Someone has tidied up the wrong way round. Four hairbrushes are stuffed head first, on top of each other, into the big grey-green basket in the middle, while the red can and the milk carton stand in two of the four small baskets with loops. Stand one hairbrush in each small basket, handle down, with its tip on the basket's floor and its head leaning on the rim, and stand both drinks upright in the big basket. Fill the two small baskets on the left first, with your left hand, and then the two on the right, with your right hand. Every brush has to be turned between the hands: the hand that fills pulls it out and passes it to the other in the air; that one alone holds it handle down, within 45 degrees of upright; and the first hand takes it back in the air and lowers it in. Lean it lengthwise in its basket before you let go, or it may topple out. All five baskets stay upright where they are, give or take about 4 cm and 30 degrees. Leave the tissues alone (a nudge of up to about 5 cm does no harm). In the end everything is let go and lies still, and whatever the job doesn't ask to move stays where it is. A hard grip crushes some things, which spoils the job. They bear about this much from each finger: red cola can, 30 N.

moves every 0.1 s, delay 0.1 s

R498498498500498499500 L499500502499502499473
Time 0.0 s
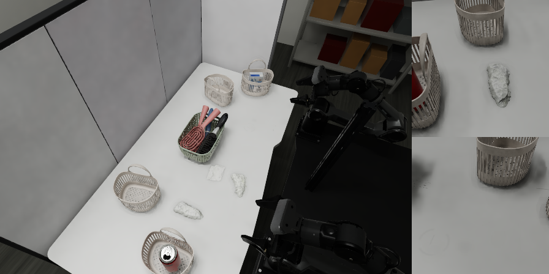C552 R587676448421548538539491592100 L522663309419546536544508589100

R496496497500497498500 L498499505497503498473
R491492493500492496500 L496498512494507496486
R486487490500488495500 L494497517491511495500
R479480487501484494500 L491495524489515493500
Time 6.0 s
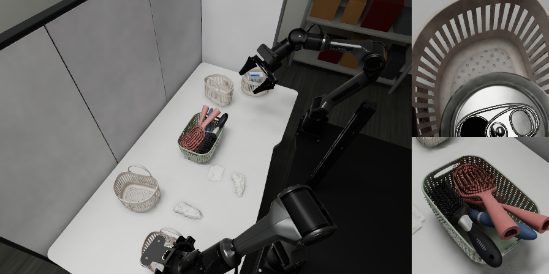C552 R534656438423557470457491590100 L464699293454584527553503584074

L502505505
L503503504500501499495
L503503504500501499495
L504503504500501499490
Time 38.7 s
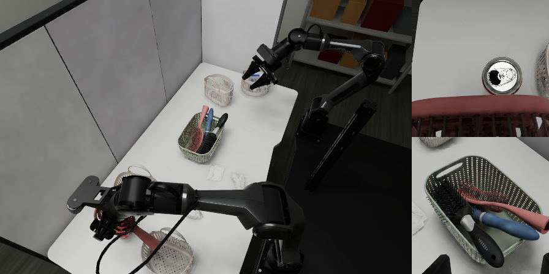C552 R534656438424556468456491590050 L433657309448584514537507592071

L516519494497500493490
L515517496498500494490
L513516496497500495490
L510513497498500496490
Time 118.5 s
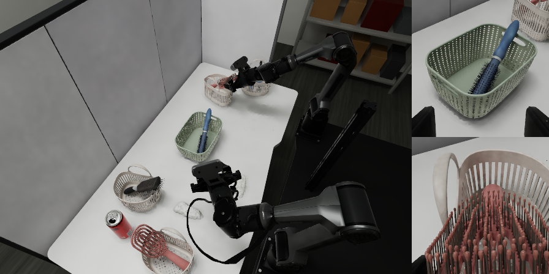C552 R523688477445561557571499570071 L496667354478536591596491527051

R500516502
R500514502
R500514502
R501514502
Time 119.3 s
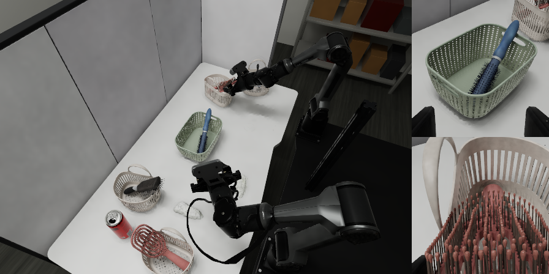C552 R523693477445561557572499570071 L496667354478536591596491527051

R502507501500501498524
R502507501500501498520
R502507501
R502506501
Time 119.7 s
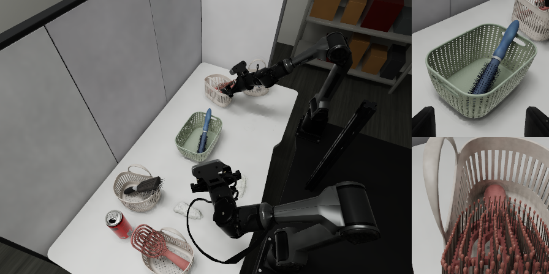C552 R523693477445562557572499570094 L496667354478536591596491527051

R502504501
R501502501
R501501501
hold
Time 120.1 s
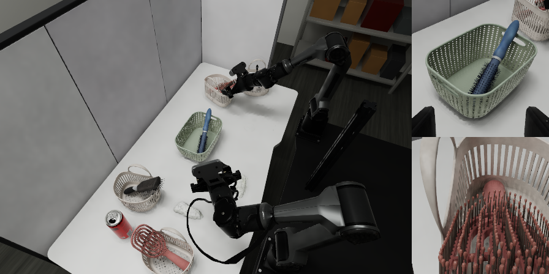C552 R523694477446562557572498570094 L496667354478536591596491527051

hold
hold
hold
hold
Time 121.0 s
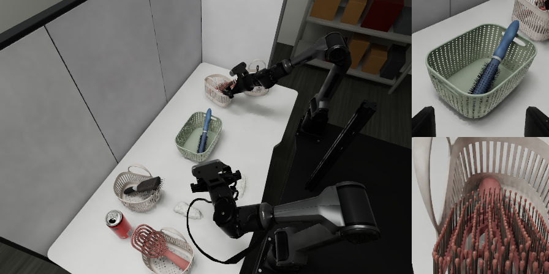C552 R525694476448563557573498569094 L496667354478536591596491527051

R501462487497506505500
R495455488494509507500
R487452488490513508500
R482454488487515509500
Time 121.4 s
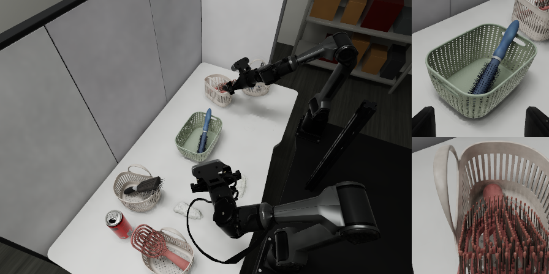C552 R524683473450563559579505561094 L496667354478536591596491527051

R481457483484514508500
R481463478481513506500
R481473469479510504500
R480480463477508503500
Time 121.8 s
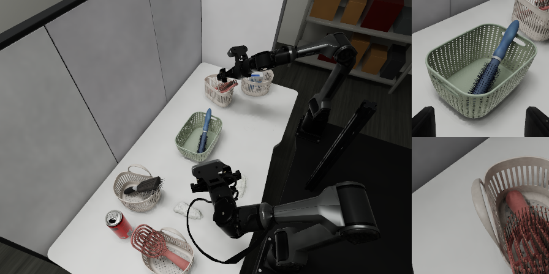C552 R517670467454570554587522544094 L496667354478536591596491527051

R480494460478506503460
R479505460479505502460
R483508469484503502462
R483514471485504503481
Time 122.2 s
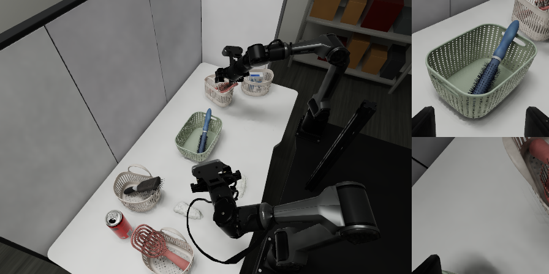C552 R511671455458581540590531532049 L496667354478536591596491527051

R483519472485505503493
R481523470484506503500
R479524468484506504500
R479523467484506504500
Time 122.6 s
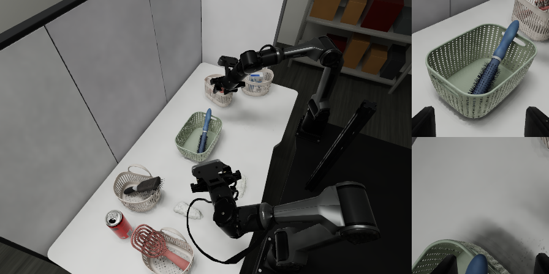C552 R508680447462587530592533520042 L496667354478536591596491527051

R481520470486506504500
R484512477489504504500
R486508481491504505500
R487506483492504505500
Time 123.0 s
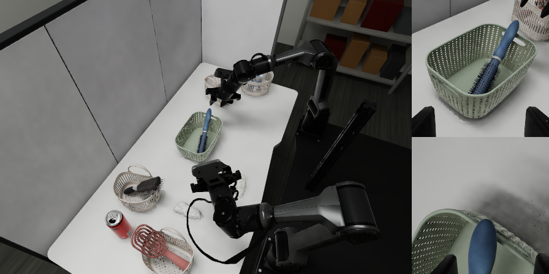C552 R505687439464591522593535509042 L496667354478536591596491527051

R487506484493504504500
R489506485493503504500
R489503487494502504500
R490500489495501504500
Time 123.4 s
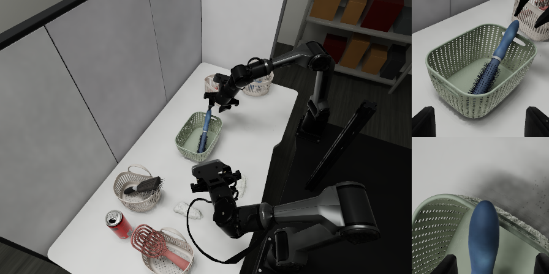C552 R503691436465592518593536502042 L496667354478536591596491527051

R491501490496501503500
R491501490496501503500
R490500490496502504500
R490499491496502504500
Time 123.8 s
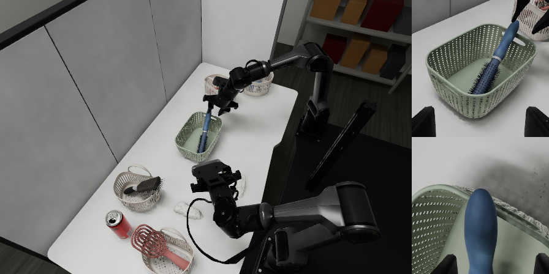C552 R503693434466593516594534499042 L496667354478536591596491527051

R490496493497501504500
R491495494497500504500
R492494495498499505500
R492493496498499505500
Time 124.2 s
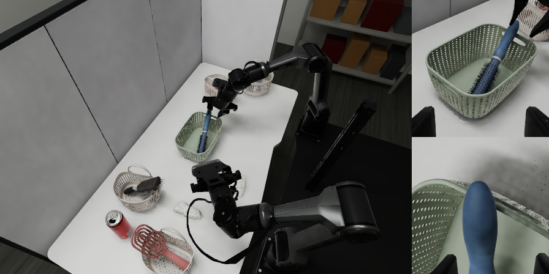C552 R502694433466593515594535497042 L496667354478536591596491527051

R493493497499499504500
R494494497499499504500
R495495498499500503500
R496495498
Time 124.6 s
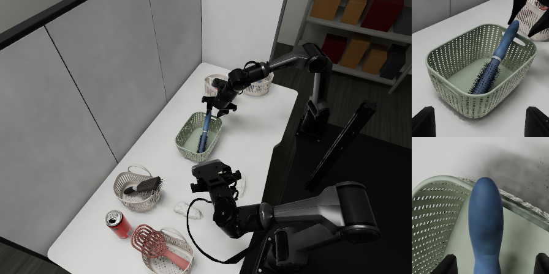C552 R501694432464592514593537498042 L496667354478536591596491527051

R498496499
R498497499
R499497499
R499498499
hold
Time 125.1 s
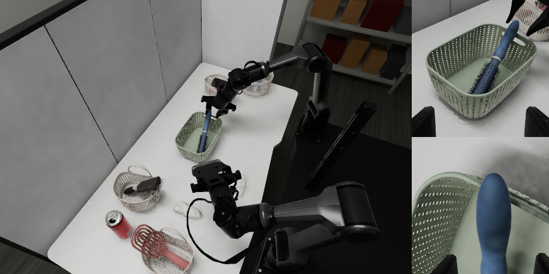C552 R501693432463592514593538498042 L496667354478536591596491527051

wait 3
R498506500
R495512500499500501500
R490523500
R487534502498500500500
R489539503
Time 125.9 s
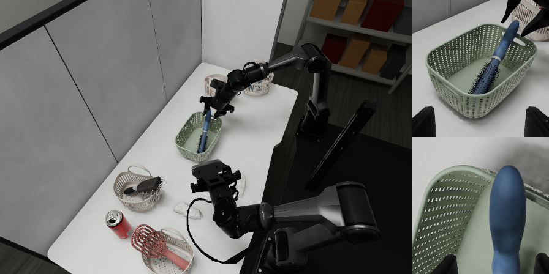C552 R497696430460591512591541497042 L496667354478536591596491527051

R491538506
R495529506
R497522505
R500515505
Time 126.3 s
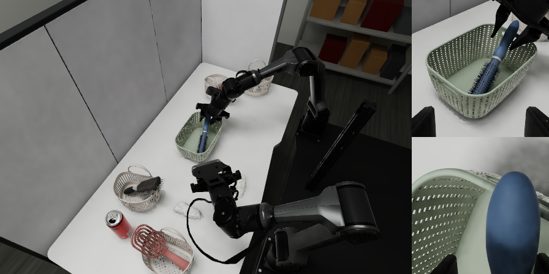C552 R494704431460591511591541497042 L496667354478536591596491527051

R501512505
R502510505501500499460
R503509505501500498460
R503509505501500498474
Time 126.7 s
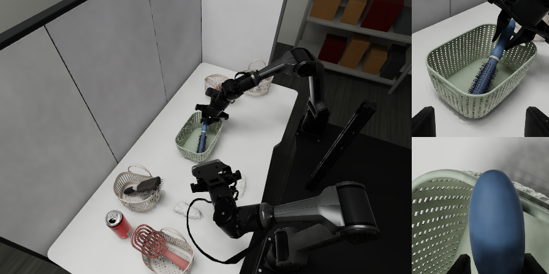C552 R494705431460591510591541496025 L496667354478536591596491527051

R503508505501500498479
R503508505501500498479
R503508504501500498479
R504503504
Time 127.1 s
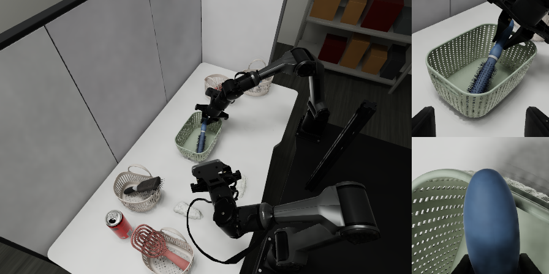C552 R493705431459591510591542496022 L496667354478536591596491527051

R504499504
R504489504
R505479505
R505465506
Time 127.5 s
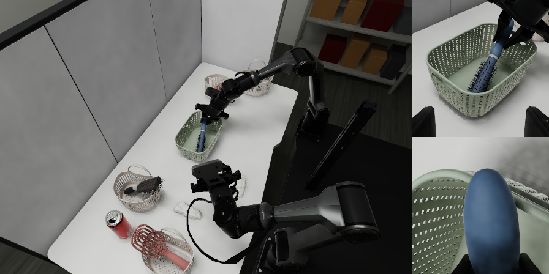C552 R494705432461591511592540496022 L496667354478536591596491527051

R503452505
R500450502
R499446497499498505490
R500445495499496505490
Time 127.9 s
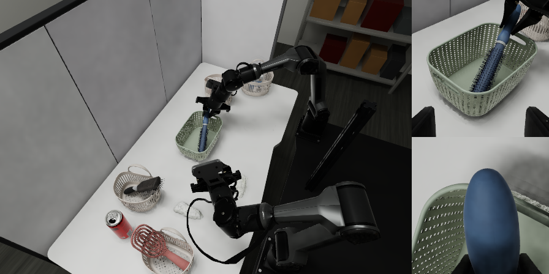C552 R495695435463592513593537497022 L496667354478536591596491527051

R500452494498495505490
R501454489498491507490
R502455484499487508490
R502457478500482510490
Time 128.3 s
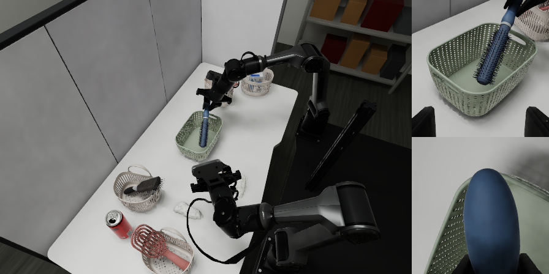C552 R496684434460591510592540504022 L496667354478536591596491527051

R502458473500479513490
R503460470500477515490 L499497505501502499500
R503462468500477516490 L499495511501503498500
R504463469501477516490 L499488523501507495500
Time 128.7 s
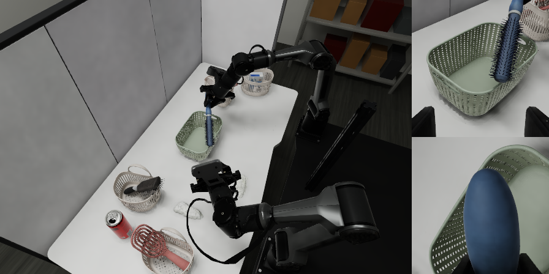C552 R497676428450586501584549525022 L496667355480537591596489526051

R505462469502478517490 L499482534502510493500
R503468477501484513490 L498486527501508495500
R503469479501487513490 L501488528500508495500
R504470481501487513490 L504488533500509494500
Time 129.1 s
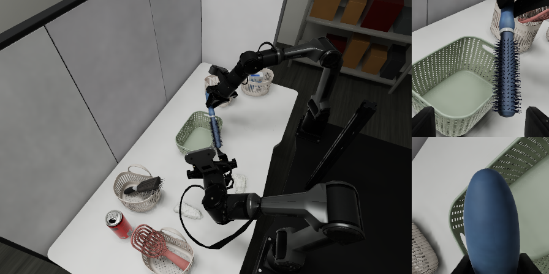C552 R499671422442581494573555540022 L496662364490535593597482517051

R505468479501486514490 L505486539500511493500
R506466479501486515490 L507486541499511493500
R506466479502486515490 L509487541499510493500
R506467481502487514490 L510488538499510494500
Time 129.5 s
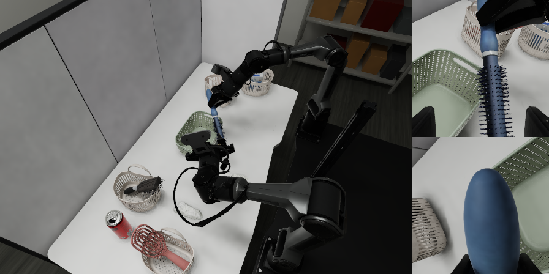C552 R501666418435575487560561553022 L498658378506535594596473504051

R505471484501490512490 L507492527499507496500
R505473486500492511490 L507493523499505497500
R504474487500493511490 L508494520499505497500
R504474488500493510490 L508494519499505498500
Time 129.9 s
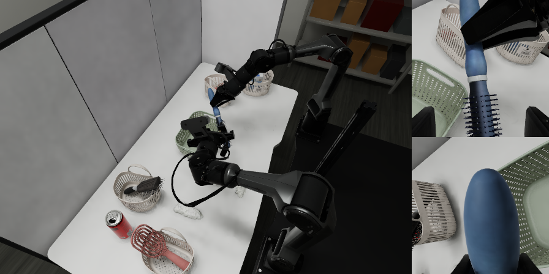C552 R503663415431571483550563560022 L501656387515534593594467497051

R503475488499494510490 L506495516499504499500
R503476489499495509490 L506496514499504499500
R503477490499496508490 L505496511499503500500
R503478491499496508490 L504496510499503500500
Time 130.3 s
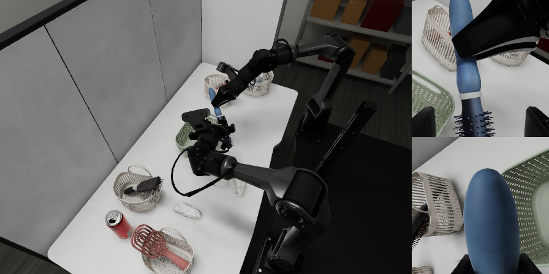C552 R503661414429568481545564562022 L502655391519534592593464494051

R503478491498496508490 L505496509
R502478491498496508490 L505496509500502500500
R502477491498496508490 L505496509500503500500
R502478492498497507490 L503497507
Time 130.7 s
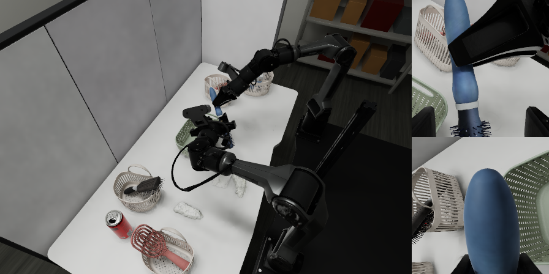C552 R504660413428567480542564564022 L504654394522534591593463492051

R501479493498498506490 L502497504
R501480494498499506490 L503498502
R501481494498499506490 L503497502
R501481494498499506490 L503497502
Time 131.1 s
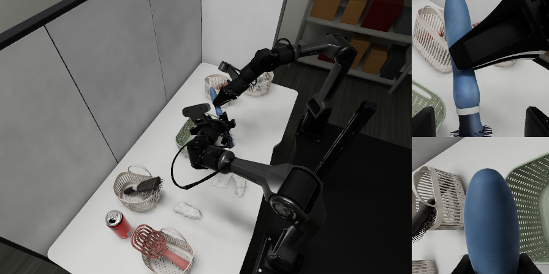C552 R504659413428566479540564565022 L504654395522534591592462492051

R501481494498499506490 L503498502
R500484495498499505490 L502498501
R500489497499499503490
R499493498
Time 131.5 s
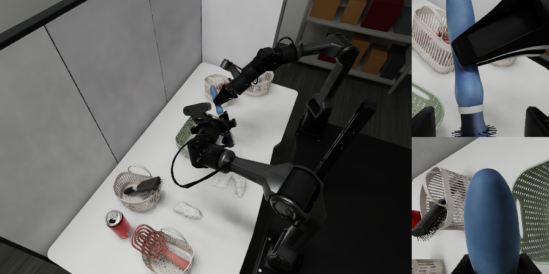C552 R504656411426563478537567565022 L504654395523535591593463491051

R499496499
R500497499
hold
hold
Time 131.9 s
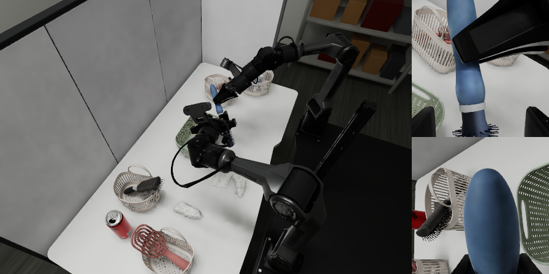C552 R504655411425562477536567564022 L504654395523535591593463491051

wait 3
R501500500499501501490
R501500501
R501500501498503502490 L500501504500499499500
R501502501498503502490 L501503507501498499500
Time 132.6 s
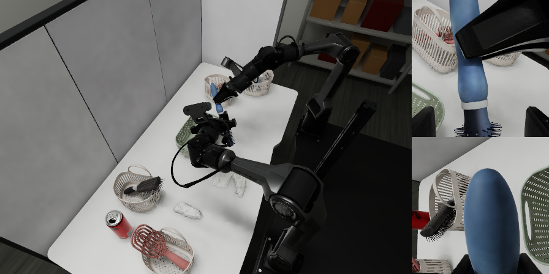C552 R504654411424561477535569564022 L504654395523535591592463490051

R501502501498503503490 L501506515502497497500
R501501502498503503490 L499509522502494496500
R501501502499502502490 L497510517501495497500
R500501502 L497511516501495497500
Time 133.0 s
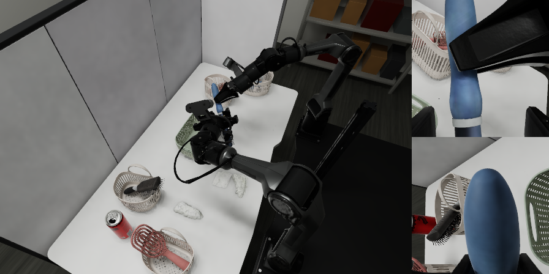C552 R505654411422558478535571560022 L506654401523532592592461491051

R500502501 L498511516500496498500
R500502501 L499511517500496498500
R500502501 L497509512500497499500
R500502501 L496507510
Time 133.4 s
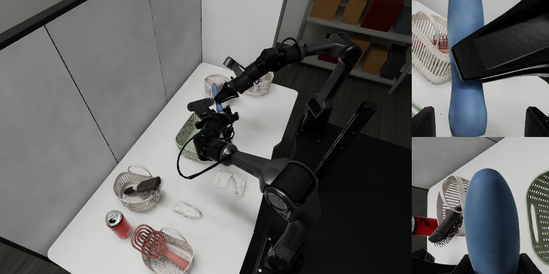C552 R505654411421558478535571560022 L507657405522532592591459493051

L496506509
L497505510
L497504510
L496504508
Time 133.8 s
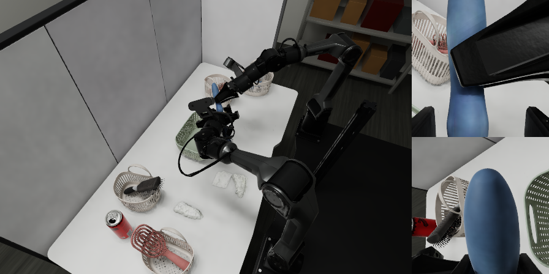C552 R505654411421558478536571561022 L508658407522532592591459493051

L496504508
L496504508
L496503507
L495503504
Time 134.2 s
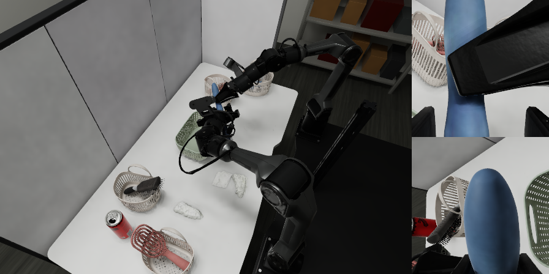C552 R505654411421558478536571561022 L508659409522532592591459493051

L495502503500498500460
L495502502500498500460
L495502502500498500462
L500501502501499500477
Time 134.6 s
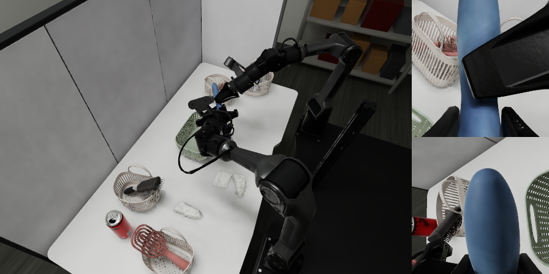C552 R505654411421558478535571561023 L507659409520532593591459495023

L500501501501499500477
L500501501500500500477
hold
hold
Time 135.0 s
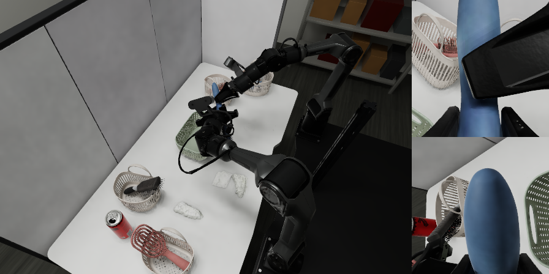C552 R505654411421558478535571561023 L507659410520532593591459495023

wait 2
R500501500500500500529
R500501500500500500529
R500501500500500500523
L497499499
L497498499
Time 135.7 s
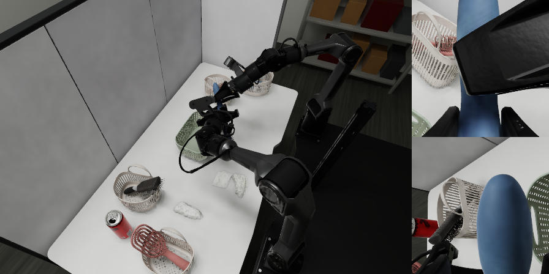C552 R505653411421557478535571561050 L508660410521532593591459494023

L497499499
L497500498
R505498501 L497500498
R510495503
R517486509501501499500
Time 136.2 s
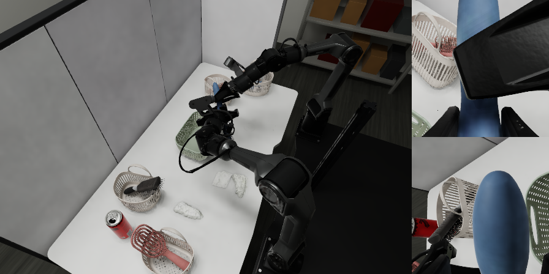C552 R505653411421557478535571561050 L508659410520532593591459494023

R522478516502502499500
R518474525503504499500 L502500500500501501490
R512470533504506500500 L505502500499502502490
R507473531505506500500 L506502500499502502490
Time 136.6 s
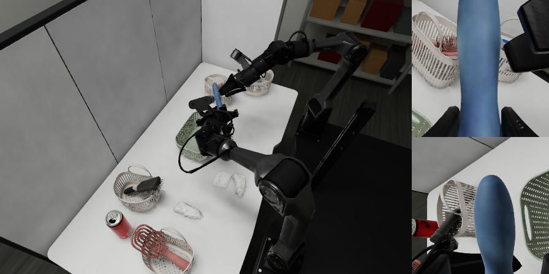C552 R510646417420558482538571560050 L507660410520532592591459494023

R503476533506507500500 L509504499498504504490
R499477537508508500500 L513505499498506506490
R497476542508509499500 L517506499497508508490
R497484531506506499500 L515504499498507506490
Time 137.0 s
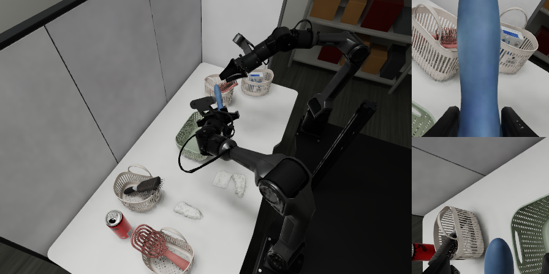C552 R510639426419558490542568560050 L509662409522536591592462492023

R498488531506506498500 L517504498498508508490
R498489534507507497500 L520504498497510509490
R498485541508509497500 L524506497496512511490
R499489531507507497500 L519504498498510508490
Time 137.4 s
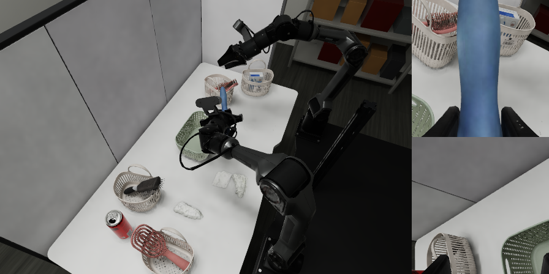C552 R509632439419558502547565560050 L513665409526542587594470486023

R502490532506507497500 L519504497498510508490
R504489536506508497500 L520504496498511509490
R505486542507510497500 L522506495497513511490
R504490531506507497500 L518503496498510509490
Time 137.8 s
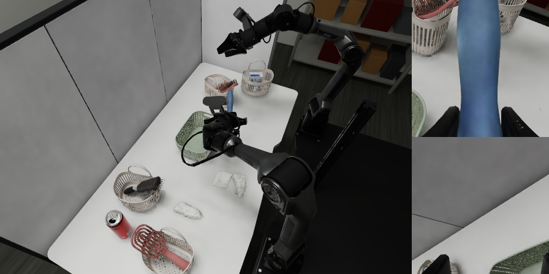C552 R510627449420558512553561559050 L518667408530548582595478478023

R506494533506508496500 L518504495497511509490
R507497538506510495500 L520505494497512510490
R508497540506511494500 L520506494497513511490
R510506541505511493533 L521507492496514512490
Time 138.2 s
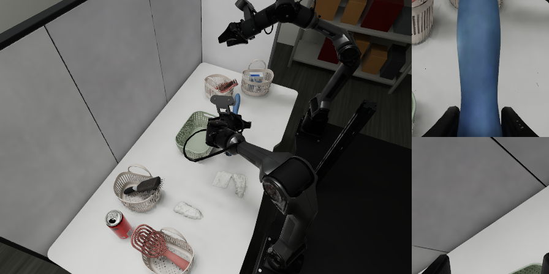C552 R511624460423559523560557556050 L522670406533555577594487468023

R512515541504511491533 L520508491496514513490
R511519536504510491519 L518507492496513512490
R512527532503509490500 L516507492497513511490
R513534531502509490500 L515506492497513511490
